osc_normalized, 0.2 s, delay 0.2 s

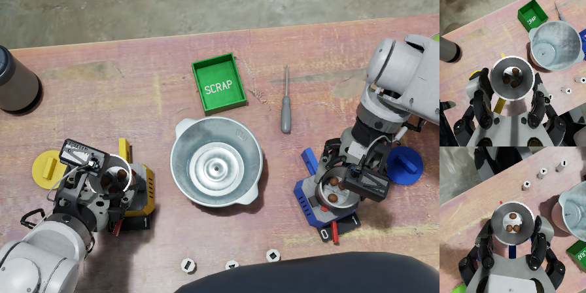R 306 -198 148, -62 35 -71, 49 87 0, 82. L 354 200 185, 64 -30 -71, -42 -91 1, 83. Camera 194 27 1082, 22 -2 -98, -9 -100 0

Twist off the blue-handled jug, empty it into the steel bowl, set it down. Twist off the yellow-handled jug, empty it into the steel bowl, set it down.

[0.000, 0.000, 0.000, 0.000, 0.000, 0.000, 0.31, 0.063, -0.108, 0.012, 0.064, 0.047, -0.085, 0.31]
